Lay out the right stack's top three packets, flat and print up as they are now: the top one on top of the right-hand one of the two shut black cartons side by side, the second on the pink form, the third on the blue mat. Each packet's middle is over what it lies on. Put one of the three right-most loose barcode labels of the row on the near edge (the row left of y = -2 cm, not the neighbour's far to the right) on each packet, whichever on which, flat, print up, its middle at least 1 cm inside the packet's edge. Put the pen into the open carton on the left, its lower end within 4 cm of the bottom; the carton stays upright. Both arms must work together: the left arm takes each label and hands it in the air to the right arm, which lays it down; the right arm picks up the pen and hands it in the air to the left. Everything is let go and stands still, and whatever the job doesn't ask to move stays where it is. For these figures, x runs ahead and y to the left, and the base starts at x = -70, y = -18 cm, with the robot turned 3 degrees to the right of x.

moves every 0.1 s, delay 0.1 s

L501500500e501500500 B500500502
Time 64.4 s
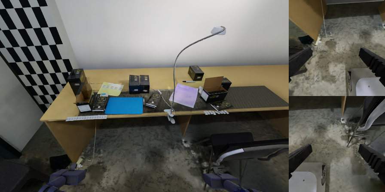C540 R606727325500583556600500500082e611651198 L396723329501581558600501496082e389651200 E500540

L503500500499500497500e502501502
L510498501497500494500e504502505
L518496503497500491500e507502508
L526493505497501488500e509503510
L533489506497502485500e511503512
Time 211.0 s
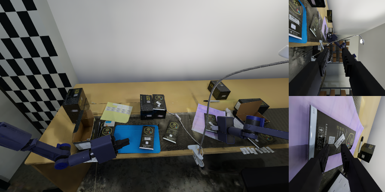C540 R621676381500571571501429571019e666571277 L481641330593500537500400499021e367568302 E500540

R500488498
R500488499
R500493500
R500498500
hold
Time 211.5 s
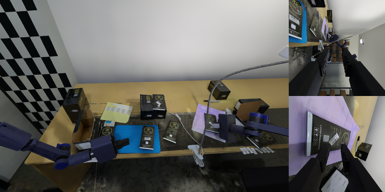C540 R621672381500571571501429571019e668567276 L481641330593500537500400499021e367568302 E500540

hold
R502487494e506488496
R506461477501499500500e517463485
R510446461e524447474
R511458464500501500500e519458475
R506482483e508482487
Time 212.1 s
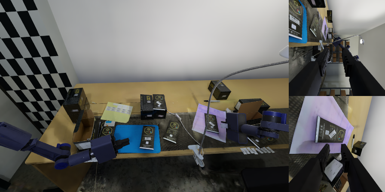C540 R623657369500570571500429570019e674555270 L481641330593500537500400499021e367568302 E500540

R503496497
hold
hold
hold
hold
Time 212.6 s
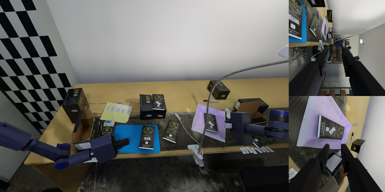C540 R624654367500570571501429570019e676550268 L481641330593500537500400499021e367568302 E500540

hold
hold
hold
hold
hold
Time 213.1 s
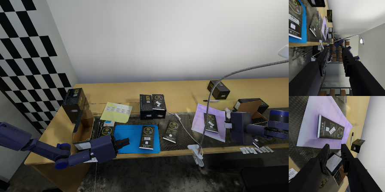C540 R624654367500570571501429570019e676550268 L481641330593500537500400499021e367568302 E500540

hold
hold
hold
hold
hold
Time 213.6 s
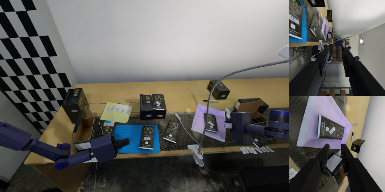C540 R624654367500570571501429570019e676550268 L481641330593500537500400499021e367568302 E500540

done
